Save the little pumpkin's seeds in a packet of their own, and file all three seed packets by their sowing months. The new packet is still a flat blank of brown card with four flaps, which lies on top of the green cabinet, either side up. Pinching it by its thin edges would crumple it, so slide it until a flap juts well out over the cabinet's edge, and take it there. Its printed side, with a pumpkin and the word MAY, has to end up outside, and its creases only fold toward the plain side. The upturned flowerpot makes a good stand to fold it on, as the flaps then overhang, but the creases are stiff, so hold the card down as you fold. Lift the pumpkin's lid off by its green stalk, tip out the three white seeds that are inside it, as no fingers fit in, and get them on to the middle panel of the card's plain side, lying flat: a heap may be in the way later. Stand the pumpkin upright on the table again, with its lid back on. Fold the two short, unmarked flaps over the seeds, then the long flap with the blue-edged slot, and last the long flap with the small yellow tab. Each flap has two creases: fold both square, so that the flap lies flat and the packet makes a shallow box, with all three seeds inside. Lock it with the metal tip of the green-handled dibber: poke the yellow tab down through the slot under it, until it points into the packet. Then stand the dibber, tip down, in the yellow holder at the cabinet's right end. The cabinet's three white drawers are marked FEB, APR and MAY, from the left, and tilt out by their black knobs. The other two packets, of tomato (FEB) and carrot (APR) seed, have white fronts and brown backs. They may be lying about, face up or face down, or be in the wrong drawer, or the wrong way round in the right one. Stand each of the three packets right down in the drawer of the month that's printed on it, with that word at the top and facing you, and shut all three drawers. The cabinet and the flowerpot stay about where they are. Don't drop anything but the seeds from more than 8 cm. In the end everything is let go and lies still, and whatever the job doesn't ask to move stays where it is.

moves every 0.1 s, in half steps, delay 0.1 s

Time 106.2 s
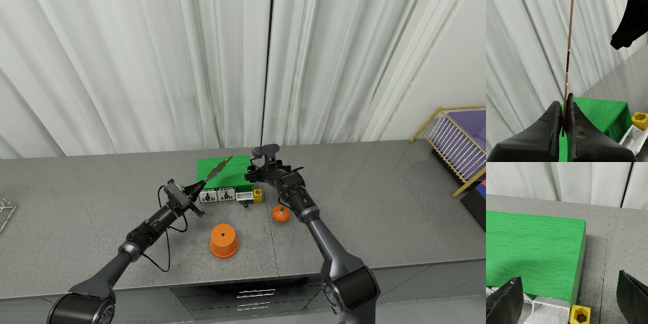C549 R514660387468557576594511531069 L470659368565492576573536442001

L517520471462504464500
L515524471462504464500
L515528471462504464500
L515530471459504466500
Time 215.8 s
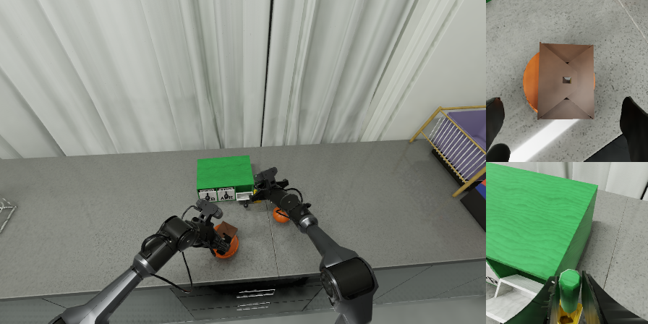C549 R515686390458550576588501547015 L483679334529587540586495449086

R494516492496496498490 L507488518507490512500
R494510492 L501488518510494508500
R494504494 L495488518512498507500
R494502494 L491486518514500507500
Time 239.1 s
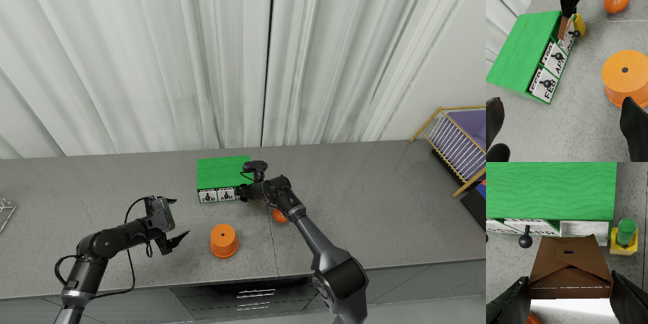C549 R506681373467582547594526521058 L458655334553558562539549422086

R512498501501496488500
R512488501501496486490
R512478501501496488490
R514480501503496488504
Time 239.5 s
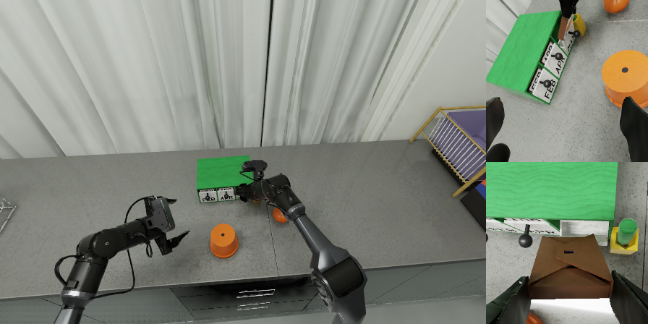C549 R505681373468583545595525520058 L458655334553558562539549422086

R514482501507496488500
R514480501508498490500
R514480503508498490490
R514480503508498490490
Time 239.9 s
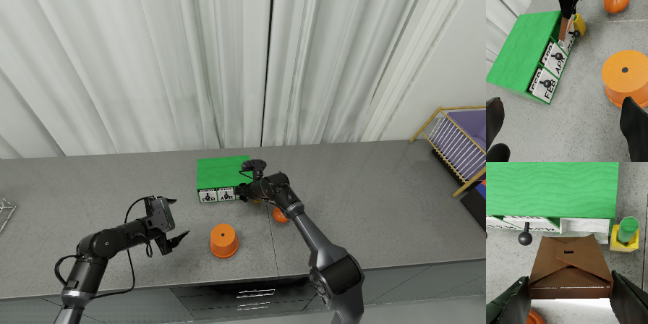C549 R505681373468585543595525520058 L458655334553558562539549422086

R514480503508496490504
R512480503508496492500
R508482502508498494500
R506484500506498496490
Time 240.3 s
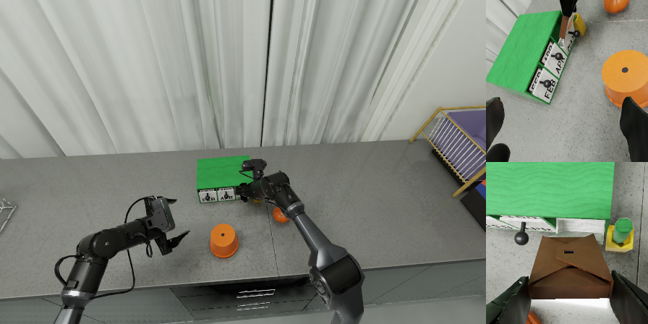C549 R506681373470585544595522521058 L458655334553558562539549422086

R504486498504498498504
R502488498
R500492498502500500490
hold
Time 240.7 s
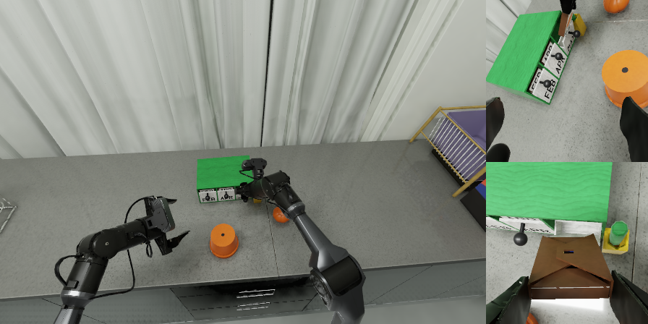C549 R507679373471585545595521522058 L458655334553558562539549422086

R500500500500500502504
hold
hold
R500502500500500500490
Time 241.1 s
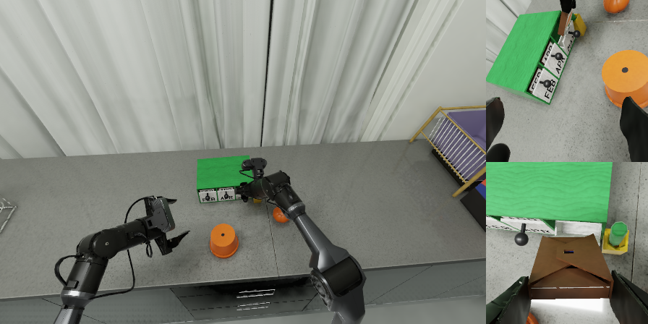C549 R507679373471584545595520523058 L458655334553558562539549422086

R500502500500500500504
R498500506
R498500510500500502490
R497498514
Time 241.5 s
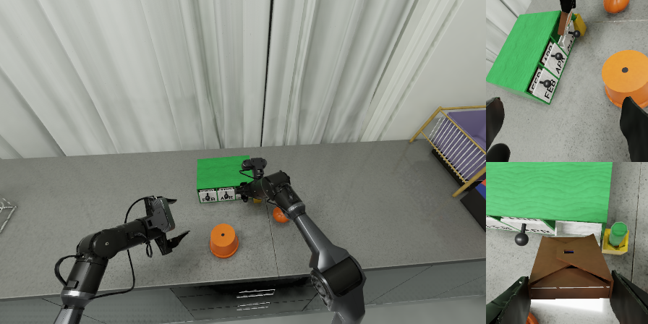C549 R507678373471584546595520523058 L458655334553558562539549422086

R497502516498502500504
R497516516
R499528514496502498490
R499534514
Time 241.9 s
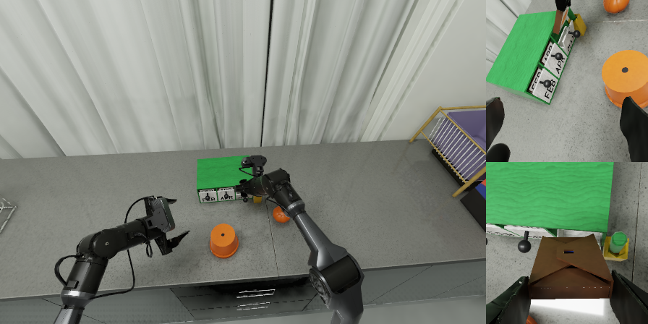C549 R506677375471584546595521523058 L458655334553558562539549422086

R499536514498502500504
R500534506
R500532498498500500490
R502528492
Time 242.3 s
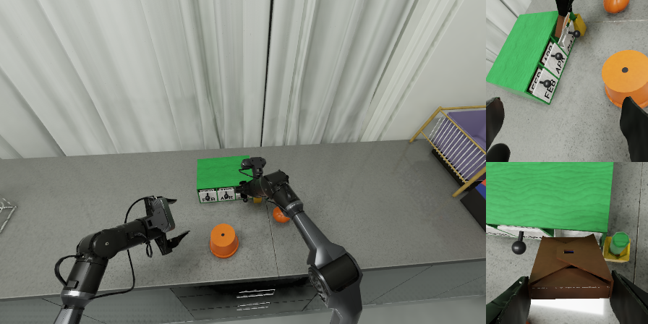C549 R506681376471584546595521522058 L458655334553558562539549422086

R501520488500500500504
R501516484
R501520482498500500490
R499518484
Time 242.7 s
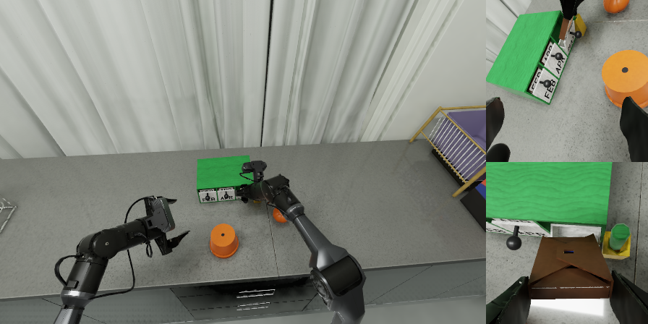C549 R507683374471583547595521523058 L458655334553558562539549422086

R499520486496500500504
R497524484
R497524486496500500490
R496520490
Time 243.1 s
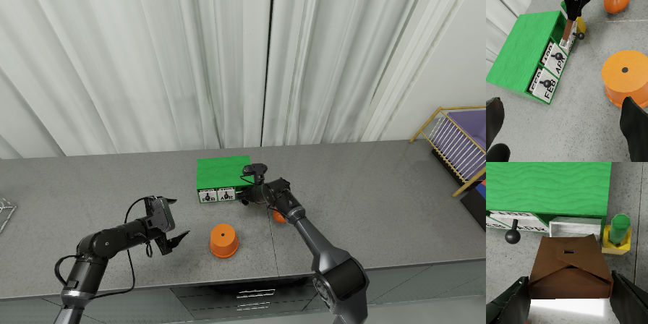C549 R507685373471583547595521523058 L458655334553558562539549422086

R496514492496502500504
R496512494
R496512494496500500490
R496512494
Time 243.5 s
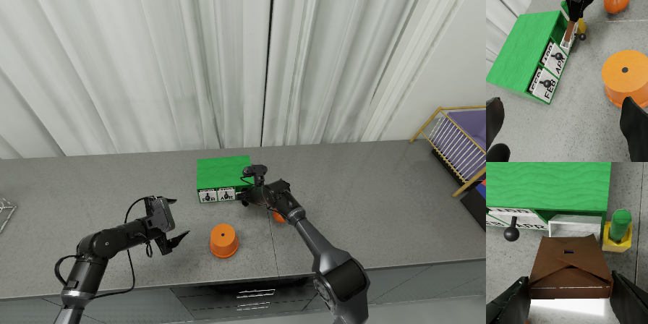C549 R507685372471583547595521523058 L458655334553558562539549422086

R498512496496500498504
R498508496
R498506498498500500490
R500506498
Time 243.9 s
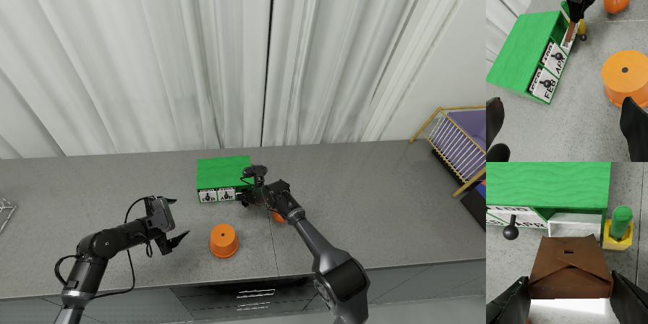C549 R507686372471584546595521522058 L458655334553558562539549422086

R500506498498500498504
R500504500
R500504500498500500490
hold
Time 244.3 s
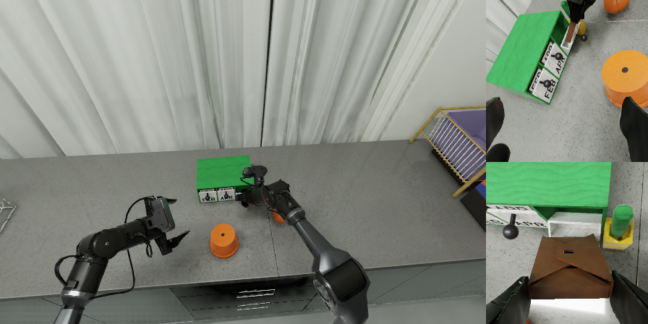C549 R507686372471584546595521522058 L458655334553558562539549422086

hold
R500504500500500498504
R500504500500500500490
R500504500498500500493
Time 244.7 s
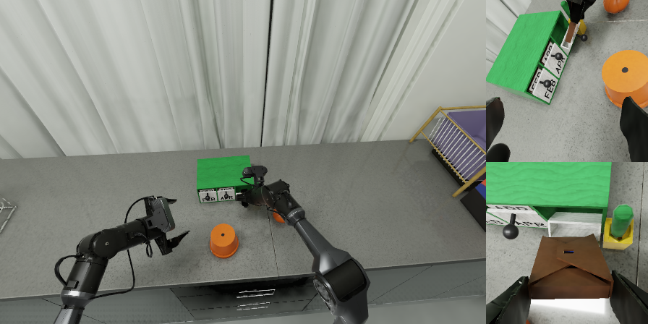C549 R507686372471584546595521522058 L458655334553558562539549422086

R500504500500500500494
R500510500500500500493
R500516502
R500520506
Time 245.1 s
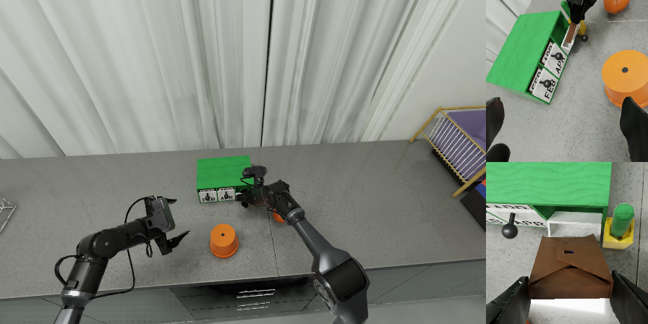C549 R507687372471584546595521522058 L458655334553558562539549422086

R500520508
R497522512
R497524512
R499522512
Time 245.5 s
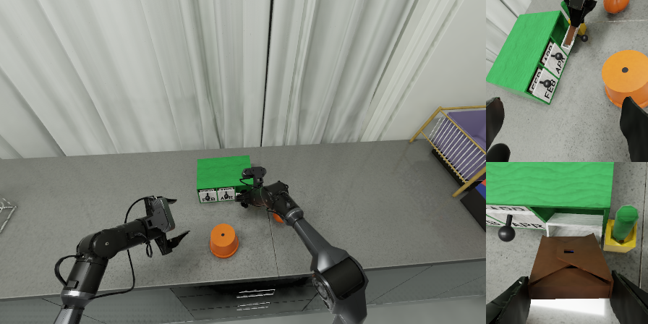C549 R507689373471584547595521522058 L458655334553558562539549422086

R501518512
R510514510
R520510509
R518512511498500498490
